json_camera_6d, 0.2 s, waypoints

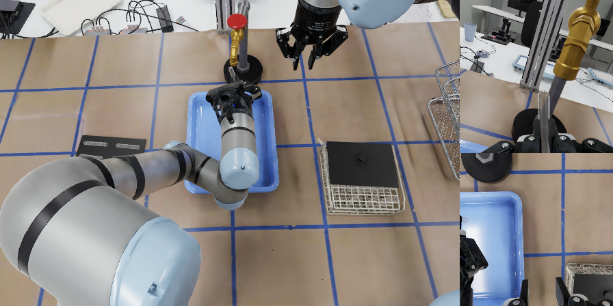R 157 -194 635, 3 41 91, 100 -4 -2, 30. L 14 -190 786, -2 -75 67, 94 -24 -24, 10. Camera 806, -3 -41 -91
{"right": {"position": [0.157, -0.194, 0.635], "rotation": [-0.027, -0.913, 0.408, 0.999, -0.037, -0.016], "gripper": 0.030}, "left": {"position": [0.014, -0.190, 0.786], "rotation": [-0.340, -0.622, -0.705, 0.940, -0.240, -0.242], "gripper": 0.010}}

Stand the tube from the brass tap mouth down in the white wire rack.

{"right": {"position": [0.079, -0.186, 0.641], "rotation": [-0.026, -0.913, 0.408, 0.999, -0.036, -0.016], "gripper": 0.030}, "left": {"position": [0.018, -0.161, 0.766], "rotation": [-0.224, -0.555, -0.801, 0.974, -0.150, -0.169], "gripper": 0.000}}
